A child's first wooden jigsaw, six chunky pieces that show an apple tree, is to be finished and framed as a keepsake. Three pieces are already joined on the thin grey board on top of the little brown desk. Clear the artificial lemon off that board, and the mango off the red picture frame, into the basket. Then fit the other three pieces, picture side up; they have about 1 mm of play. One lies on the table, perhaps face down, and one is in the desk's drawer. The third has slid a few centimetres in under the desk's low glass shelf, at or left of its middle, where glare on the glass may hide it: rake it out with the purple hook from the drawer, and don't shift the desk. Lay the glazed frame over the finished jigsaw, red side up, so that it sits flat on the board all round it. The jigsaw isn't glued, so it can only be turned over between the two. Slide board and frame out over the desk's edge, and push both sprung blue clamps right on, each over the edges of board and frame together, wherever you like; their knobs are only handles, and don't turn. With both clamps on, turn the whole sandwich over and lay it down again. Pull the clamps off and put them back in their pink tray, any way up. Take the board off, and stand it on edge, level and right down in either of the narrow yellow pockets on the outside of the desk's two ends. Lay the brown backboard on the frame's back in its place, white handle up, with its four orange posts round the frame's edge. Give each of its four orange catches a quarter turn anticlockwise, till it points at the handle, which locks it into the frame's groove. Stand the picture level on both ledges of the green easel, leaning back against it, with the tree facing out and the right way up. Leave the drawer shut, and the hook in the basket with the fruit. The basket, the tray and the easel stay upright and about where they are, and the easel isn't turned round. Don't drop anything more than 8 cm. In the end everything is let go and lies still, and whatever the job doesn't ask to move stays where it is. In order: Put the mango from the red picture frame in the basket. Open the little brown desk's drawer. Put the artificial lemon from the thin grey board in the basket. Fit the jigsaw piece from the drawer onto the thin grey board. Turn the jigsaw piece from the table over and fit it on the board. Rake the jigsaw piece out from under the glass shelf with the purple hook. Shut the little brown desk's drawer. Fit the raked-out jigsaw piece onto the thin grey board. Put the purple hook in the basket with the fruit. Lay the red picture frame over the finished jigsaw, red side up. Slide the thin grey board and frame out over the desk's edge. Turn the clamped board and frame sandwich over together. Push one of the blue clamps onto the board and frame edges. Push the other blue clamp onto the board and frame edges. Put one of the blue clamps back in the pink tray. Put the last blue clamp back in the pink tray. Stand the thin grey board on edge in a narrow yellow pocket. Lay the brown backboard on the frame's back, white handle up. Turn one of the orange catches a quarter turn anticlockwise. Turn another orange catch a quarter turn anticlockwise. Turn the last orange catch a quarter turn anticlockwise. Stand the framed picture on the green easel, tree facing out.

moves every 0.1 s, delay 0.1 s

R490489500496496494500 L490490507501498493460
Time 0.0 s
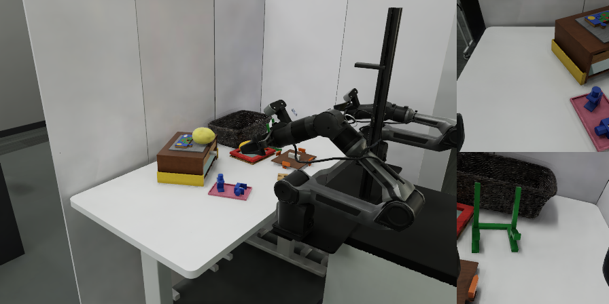C522 R606610626425524562559479578100 L518592494425543550557504582100

R481479500491493489500 L480479513501496485460
R472474502490491487500 L473474521502494482460
R469475503491492488500 L470475525502493484479
R470482504492493489500 L472480526501493486491
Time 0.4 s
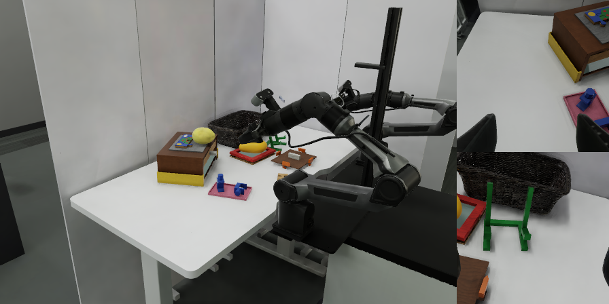C522 R600604626425536555551480584100 L513587498431555547554496584050

R468487504492493489500 L473484530501494488500
R465491505492493489500 L473486533500494490500
R463492505492493489500 L473488536500494491500
R460496505492492489500 L474492538500493492500
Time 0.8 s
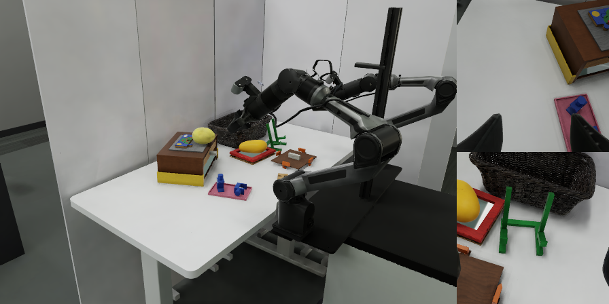C522 R590599627426550545541481589100 L505583508438566543548489587045

R458499504492492489500 L476496537499492493500
R456502503492491489500 L478499539498493493500
R456506502492492490500 L480502540498493494500
R457509501493492491500 L482505540498494495500
